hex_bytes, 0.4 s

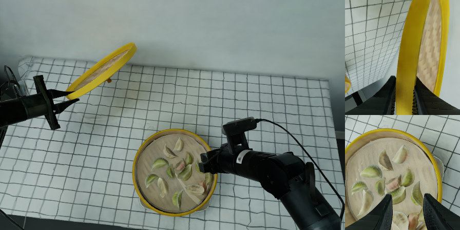R 96 578 120, -40 86 30, 90 31 31, 33. L -286 557 282, 66 53 53, -19 -56 81, 13. Camera 773, -1 93 38, 100 1 0

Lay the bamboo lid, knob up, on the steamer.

99D6D982C9F38C3773A955CC79F87C7BE700489FFF
